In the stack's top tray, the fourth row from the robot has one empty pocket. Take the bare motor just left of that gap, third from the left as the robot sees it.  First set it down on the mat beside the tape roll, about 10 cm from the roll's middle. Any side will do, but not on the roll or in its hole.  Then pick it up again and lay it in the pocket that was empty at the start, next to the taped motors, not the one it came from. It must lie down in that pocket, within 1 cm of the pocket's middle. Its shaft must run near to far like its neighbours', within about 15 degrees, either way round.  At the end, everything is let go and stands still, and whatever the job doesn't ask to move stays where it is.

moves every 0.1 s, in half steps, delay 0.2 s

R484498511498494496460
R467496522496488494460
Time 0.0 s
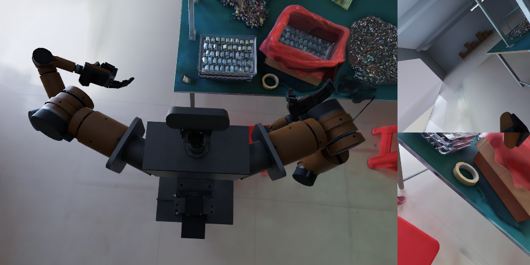C575 R642781383502561579400498504150e642774292 L377783423501535594600500499151e334766347

R446492539493480488460
R428490552489472484460
R413490562487466483468e505504524
R403490569487464481467e508504534
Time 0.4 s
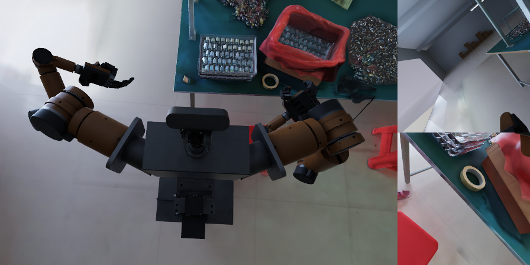C575 R633780390497565576400505492071e643775296 L377783423501535594600500499151e334766347

R401492573487462479500
R400492577487460479500
R401494575487462479500
R402496577487462479500
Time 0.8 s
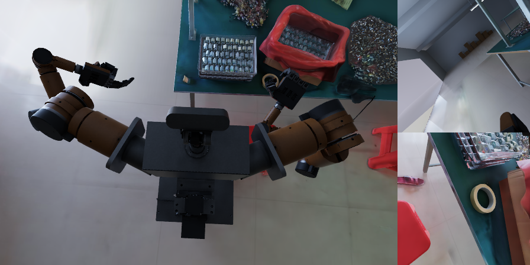C575 R611779406487575565409518462038e645775304 L377783423501535594600500499151e334766347

R404500579487462481500
R406502579487462481500
R406504581487464479500
R406504583487464479500
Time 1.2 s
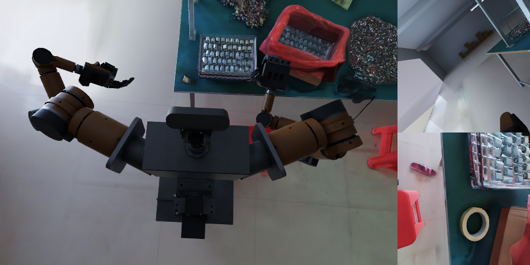C575 R588779423483584551429525434038e647775318 L377783423501535594600500499151e334766347

R408506583487462481500
R410508584487464481500
R410510586487464479500
R410512586489464481500
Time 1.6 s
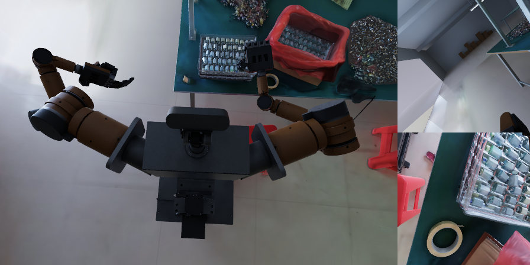C575 R566782441484592536456526414038e646770337 L377783423501535594600500499151e334766347

R414512588489466481500
R416514588489466479500
R428512578491472482500
R443510569493476482500
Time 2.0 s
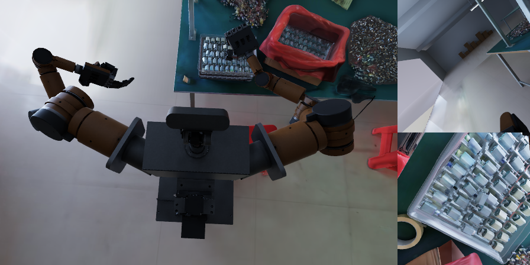C575 R545787460490597521487520403038e639759359 L377783423501535594600500499151e334766347

R460506552497482486500
R478502543501488488500
R489502521500494492500
R500496508
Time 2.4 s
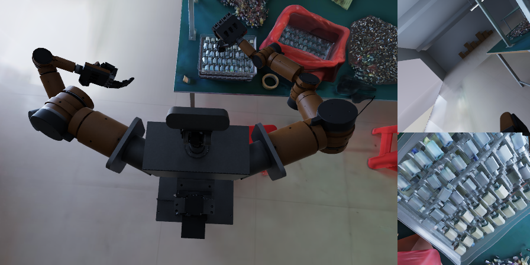C575 R533790472496599513505514401038e629742376 L377783423501535594600500499151e334766347

hold
hold
hold
R496516506
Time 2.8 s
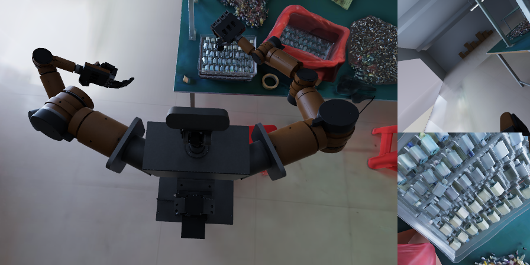C575 R533790474499599514507514401038e624738378 L377783423501535594600500499151e334766347

R493532512
R491542516502502498500
R489550519
R491546512502502500500
R496534506502504496500
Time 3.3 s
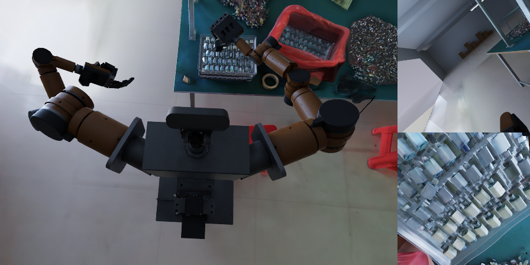C575 R531797477498599513505513401038e615738377 L377783423501535594600500499151e334766347

R496520502
R496518502502502498500e487522485
R500530502502504500500
R502532502
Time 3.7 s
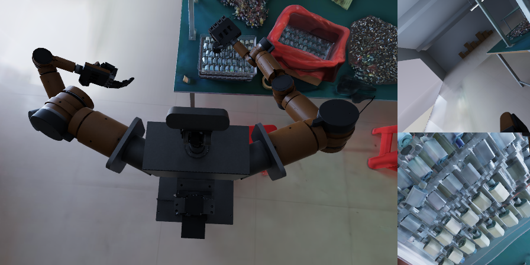C575 R530803478499599514503514401038e601741371 L377783423501535594600500499151e334766347

R510536504502502496500e508516506
R516534505
R510522504
R504508502
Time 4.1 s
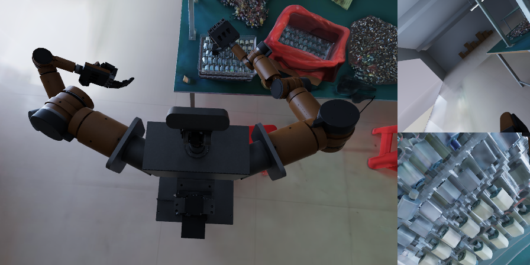C575 R529808478499599514500514401038e601744371 L377783423501535594600500499151e334766347

hold
hold
hold
R502502500500500500486
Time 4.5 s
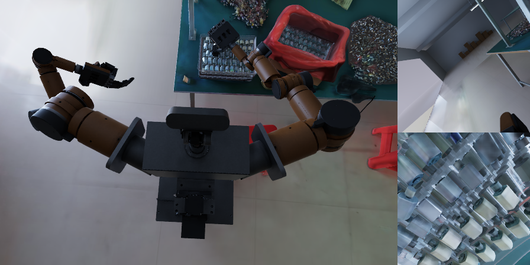C575 R529809478500599515501515401037e601744372 L377783423501535594600500499151e334766347

R500502500500500500486
hold
hold
hold
hold
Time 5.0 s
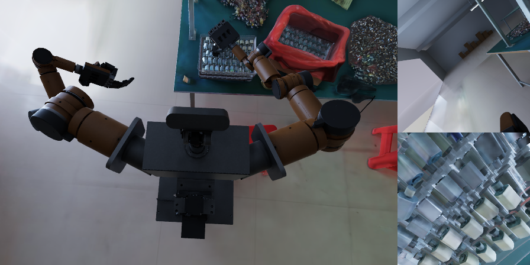C575 R530810478500599515501515401024e601744372 L377783423501535594600500499151e334766347

hold
hold
hold
hold
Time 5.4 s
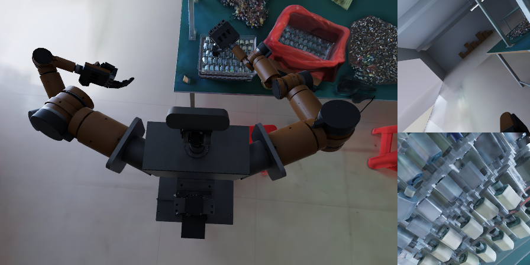C575 R530810478500599515501515401024e601744372 L377783423501535594600500499151e334766347

hold
R500494500
R500490500
R500488500
R500490500
R500486500e489522477
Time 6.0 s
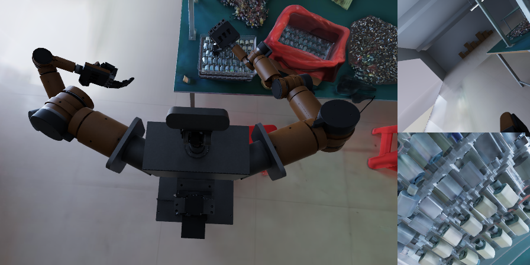C575 R530808478500599515501515401024e601745371 L377783423501535594600500499151e334766347

R500482500e482528469
R500482500
R498480500
R500474500
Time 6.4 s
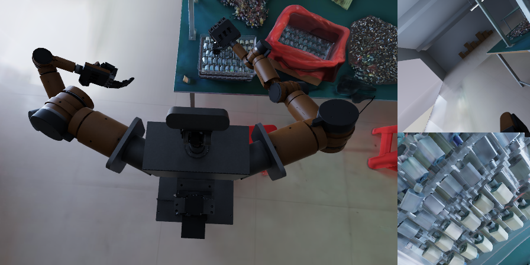C575 R530805478500599514501514401024e599748367 L377783423501535594600500499151e334766347

R500468500
R500464500
R500462500
R498480500
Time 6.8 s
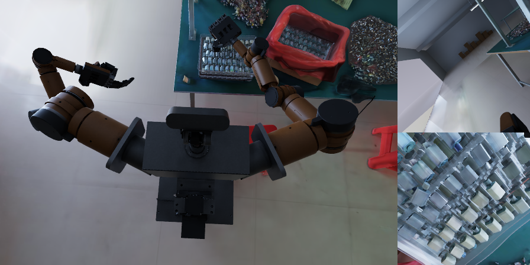C575 R530799478499599514501514401024e595750363 L377783423501535594600500499151e334766347

hold
hold
hold
hold
